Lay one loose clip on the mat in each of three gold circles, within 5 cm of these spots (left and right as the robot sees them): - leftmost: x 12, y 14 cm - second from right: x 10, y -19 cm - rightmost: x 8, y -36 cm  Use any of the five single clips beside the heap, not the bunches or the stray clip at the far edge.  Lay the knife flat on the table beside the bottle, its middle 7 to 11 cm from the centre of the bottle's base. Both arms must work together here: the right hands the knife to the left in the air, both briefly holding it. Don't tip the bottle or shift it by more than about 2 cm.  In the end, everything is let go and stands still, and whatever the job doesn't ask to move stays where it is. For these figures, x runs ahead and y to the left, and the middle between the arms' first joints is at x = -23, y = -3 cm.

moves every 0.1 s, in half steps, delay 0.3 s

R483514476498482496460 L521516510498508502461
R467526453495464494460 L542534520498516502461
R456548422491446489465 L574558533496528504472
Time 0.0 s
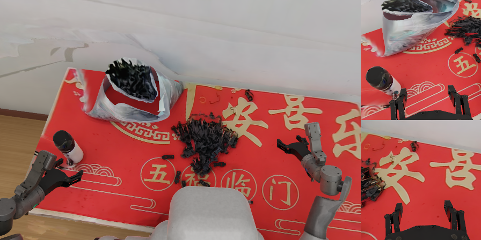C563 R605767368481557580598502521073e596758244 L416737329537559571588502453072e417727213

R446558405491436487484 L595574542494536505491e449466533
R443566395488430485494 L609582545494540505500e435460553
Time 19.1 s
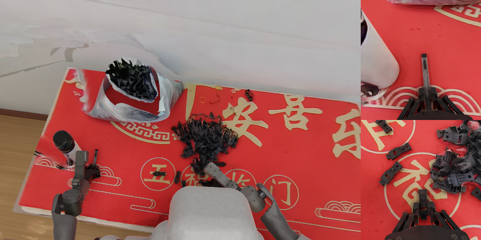C563 R528805333447575540561500580017e614750245 L413805353502567574600499498021e414738228

hold
hold
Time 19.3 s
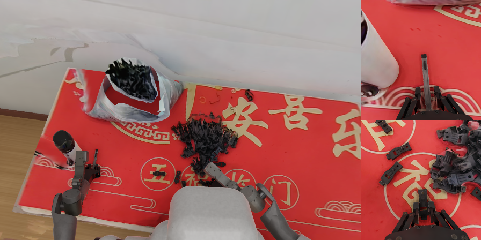C563 R528805333447575540561501580017e614750245 L412805354502567574600500498024e414738228

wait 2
R502474500 L502478500
R502450500500498500490 L502456498
R542442500502478500490 L520438482
R586452497502462500490 L536434462
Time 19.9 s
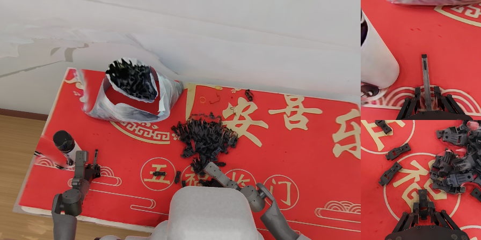C563 R528805333447575539561501579017e614750245 L413804353502567574600500498024e414737227

R631474502506452495490 L546450455
R637490500504448498490 L538464458
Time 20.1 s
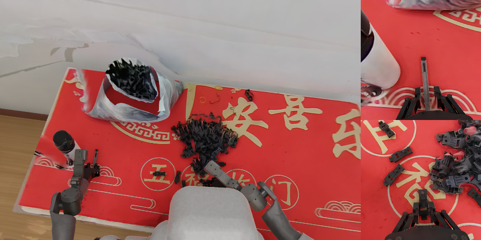C563 R529798331443574535555503584017e619746247 L414798352501567574600500498024e415736225

R645502499502448496490 L522484476
R643500499502448496490 L507496491
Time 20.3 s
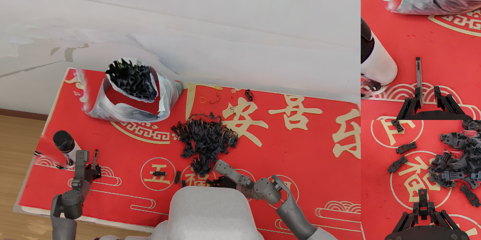C563 R543795330436573522534502594017e631734250 L419792347501567574600500498024e417734219

R641500501502448496490
R639498502502448498490
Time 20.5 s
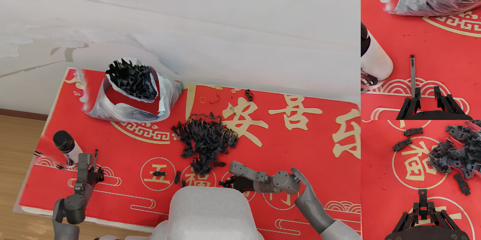C563 R553795329433573512520501598017e635728253 L421790345502567574600500498024e418733218

R637498502502448498490
R633498502502450498490
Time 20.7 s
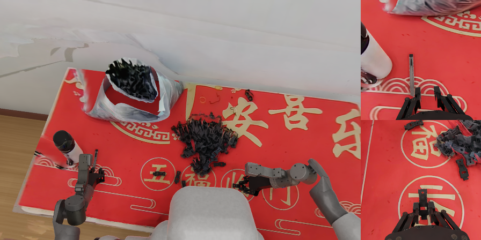C563 R567795328432574499499501600017e637725256 L421790345502567574600500498024e418733217

R635504504502450496490
R649510499502444496490e487376646
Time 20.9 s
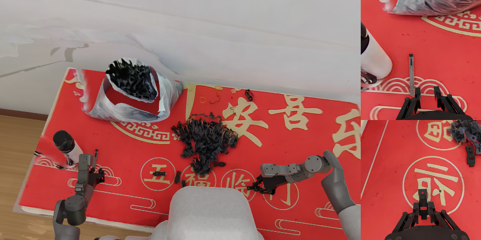C563 R580795327433573485479501598017e638721262 L421790345502567574600500498024e418733217

R629534501501456494490e471416628
R615554506503468492490e461454609
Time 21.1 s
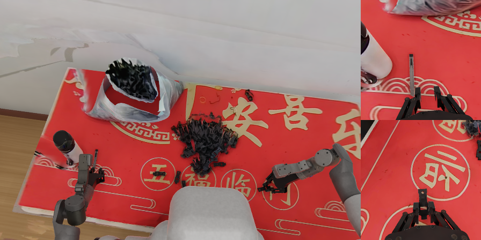C563 R588795326435572477467500594017e638715270 L421790345502567574600500498024e418733217

R592546513505482489490e466474578
R551530511503494490490
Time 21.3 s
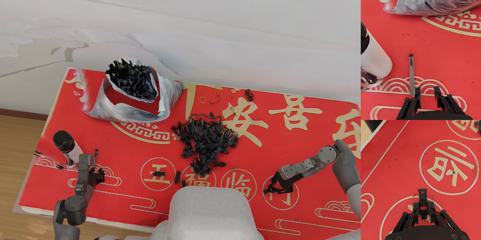C563 R593798325437571468455500590017e637710279 L421790345502567574600500498024e418733217

R511510505502498498518
R498500500500498500518
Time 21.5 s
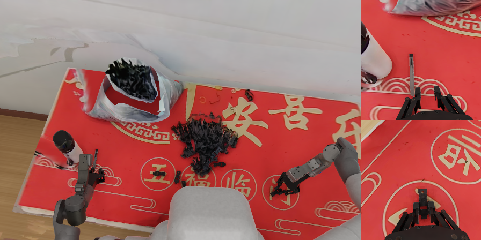C563 R603804326441573465449500586017e634707286 L421790345502567574600500498024e418733217

R498498498500500500515
Re497490508
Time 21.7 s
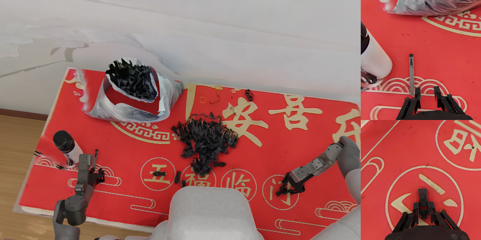C563 R605805327443574466449500586018e633707288 L421790345502567574600500498024e418733217

Re497492508
hold
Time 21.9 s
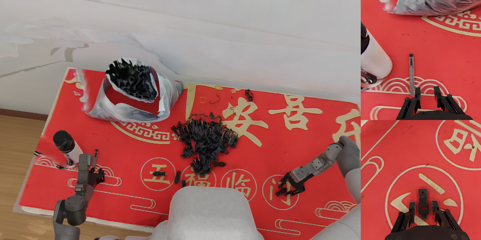C563 R604805326443574465448500586033e633706289 L421790345502567574600500498024e418733217

hold
hold
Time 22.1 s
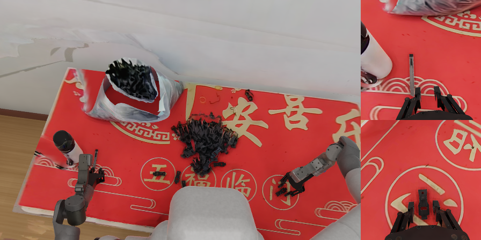C563 R605805326443575466449501586033e633706289 L421790345502567574600500498024e418733217

hold
hold
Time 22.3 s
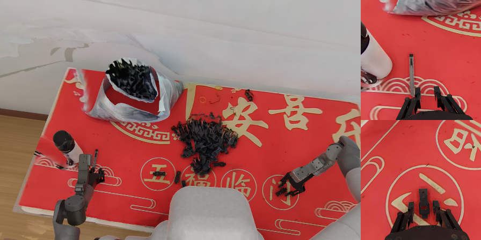C563 R605804326443574466449500586033e633705289 L421790345502567574600500498024e418733217

R494476501
R492452501500498500500
R448454503508482497500
R402470506514466495500
R366482508516458496500e480472538
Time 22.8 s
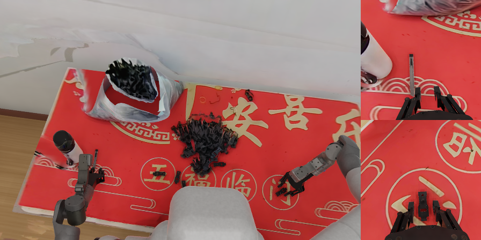C563 R604800326443574465448501585033e634703288 L421790345502567574600500498024e418733217

R364490510518456496500e467478552
R366494504517454494500
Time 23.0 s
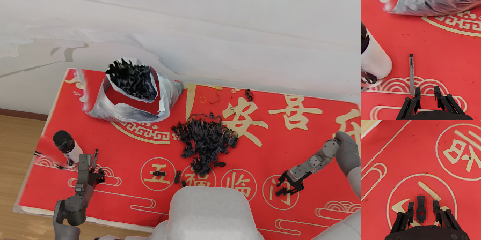C563 R595798326450577462439499579033e634700289 L421790345502567574600500498024e418733217

R364494504517456494500
R364496506515456494500
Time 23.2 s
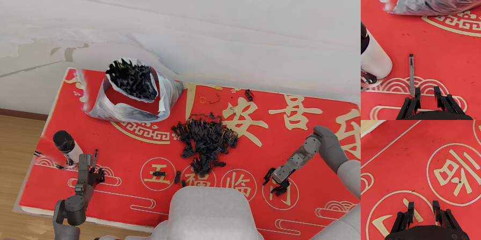C563 R582797328457581460427496569033e631698294 L421790345502567574600500498024e418733217

R364496506515454494500
R364496506517454494500
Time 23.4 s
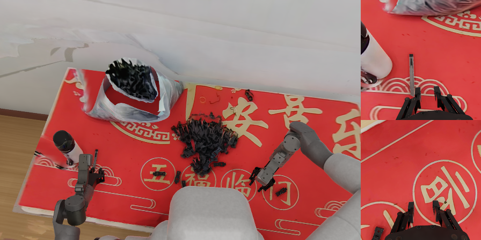C563 R569797328466584459418494556033e626697300 L421790345502567574600500498024e418733217

R364496506517456494500
R364496506517456492500
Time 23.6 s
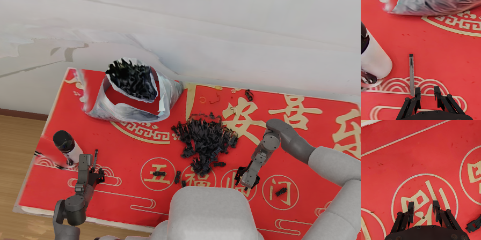C563 R555797329475587459409493542033e618697307 L421790345502567574600500498024e418733217

R366498508517456492500
R366498508517456494500
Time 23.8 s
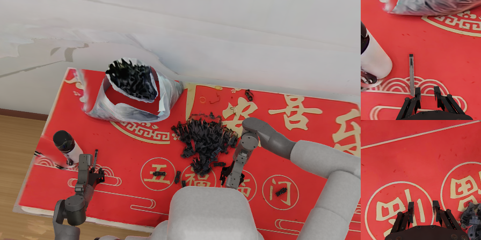C563 R542797329483590461404493527033e608697314 L421790345502567574600500498024e418733217

R370498508515458492500e352494528
R396498505512468495500e375492515
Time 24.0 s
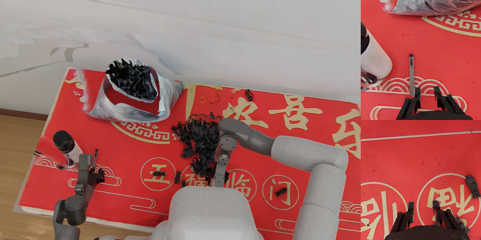C563 R525796330493594466400495507033e592698320 L421790345502567574600500498024e418733217

R424498508512476495500
R465500508508488497500
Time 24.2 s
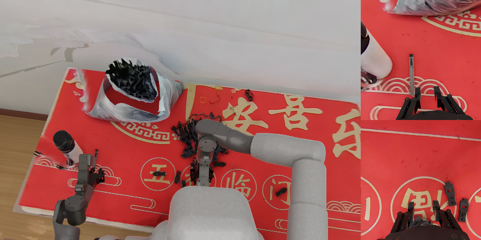C563 R515796331498595469400497495033e582698322 L421790345502567574600500498024e418733217

R488500501
R502500504
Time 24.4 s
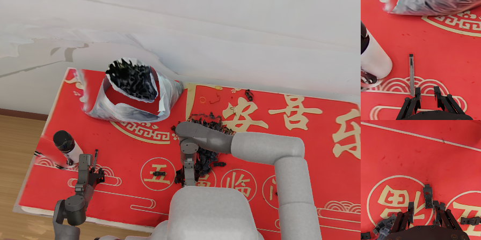C563 R507796331503596473401499486033e572697323 L421790345502567574600500498024e418733217

hold
hold
